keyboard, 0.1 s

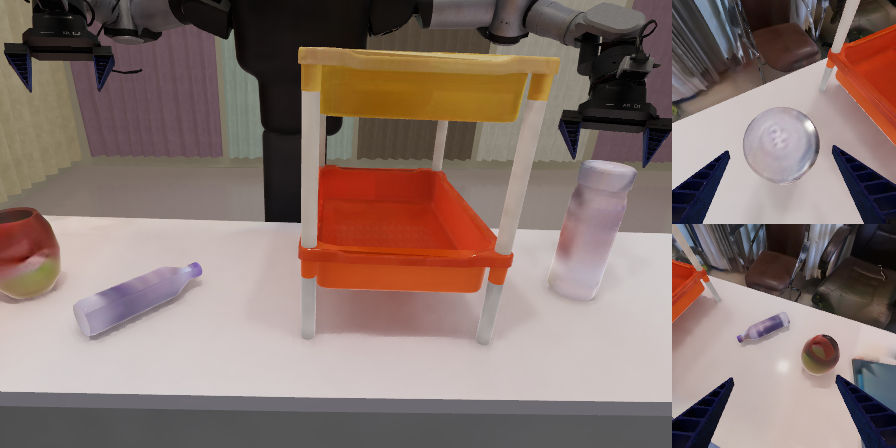R -483 81 769, 34 62 -70, -90 1 -43, 103. L 479 156 692, -33 62 -72, -91 0 41, 103. Camera 412, 2 40 92, 100 -4 0

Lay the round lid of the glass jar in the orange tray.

L> a2 f2 s2
